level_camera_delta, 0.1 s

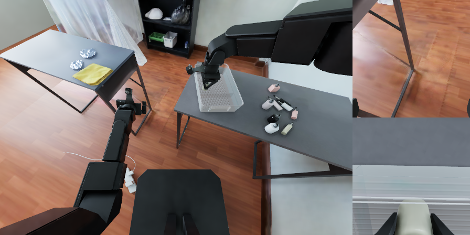R 149 401 416, 0 100 1, -2 -1 100, 29. L -233 511 393, -7 52 85, 99 13 0, 99. Base. Camera 439, 0 87 50, 100 -1 0

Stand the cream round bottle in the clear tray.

R499502500500500500493 B500500500
